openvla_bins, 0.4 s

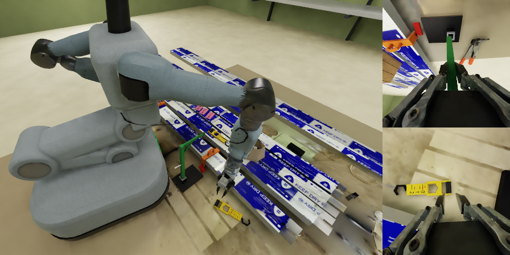R 156 365 924, -24 88 40, -84 -40 36, 28. L -455 -183 1268, -24 31 92, -86 38 -35, 18. Camera 973, 0 -71 -71

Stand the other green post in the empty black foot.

129 128 128 128 128 128 72 127 126 129 128 125 127 1
